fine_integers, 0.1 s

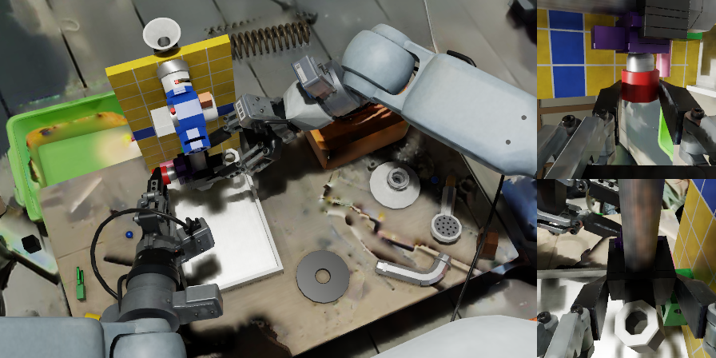R 489 -34 114, 6 86 -50, 100 -7 -1, 50. L 492 40 116, 89 -30 -34, -36 0 -93, 28. Camera 100 30 984, 35 -15 -92, -39 -92 0
48924,-3428,11424,-16550,-15316,-9458,4986,49179,4025,11611,-13661,16873,-12842,2786

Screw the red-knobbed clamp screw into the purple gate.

48851,-3474,11252,-16581,-15328,-9413,796,49001,3830,11362,-12492,15860,-13603,0
